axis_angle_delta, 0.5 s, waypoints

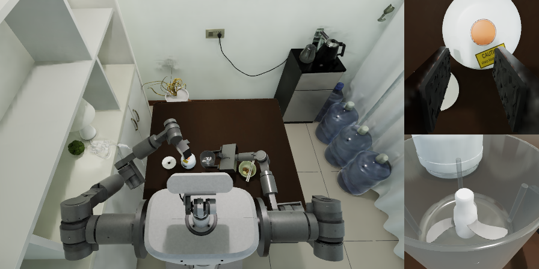R 489 -36 39, 15 90 -41, 98 -17 -1, 88. L 486 108 119, 5 -10 -99, -81 -59 2, 31. Camera -175 -11 1306, 56 1 -83, -1 -100 -2

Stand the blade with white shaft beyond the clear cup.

right position: 0.2 -0.2 0.0; rotation: -0.04 -0.25 -0.97 0.2; gripper: 8.2
left position: 0.4 -12.4 -1.2; rotation: -0.27 -0.16 -0.95 27.3; gripper: 3.1
